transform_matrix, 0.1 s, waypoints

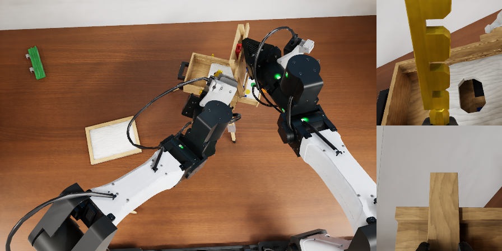R 453 -124 297, 91 38 -18, -6 -29 -95, 17. L 395 -38 211, 93 -16 -33, -27 -92 -30, 8. Camera 27 32 896, 37 -2 -93, -5 -100 0
right matrix: 0.411 -0.063 0.910 0.453 -0.879 -0.293 0.376 -0.124 0.242 -0.954 -0.176 0.297; gripper: 0.017
left matrix: 0.254 -0.269 0.929 0.395 -0.368 -0.915 -0.164 -0.038 0.895 -0.300 -0.331 0.211; gripper: 0.008

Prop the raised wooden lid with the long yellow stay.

right matrix: 0.411 -0.072 0.909 0.454 -0.880 -0.291 0.375 -0.126 0.237 -0.954 -0.183 0.296; gripper: 0.000
left matrix: 0.209 -0.258 0.943 0.390 -0.518 -0.847 -0.117 -0.048 0.829 -0.464 -0.311 0.206; gripper: 0.000
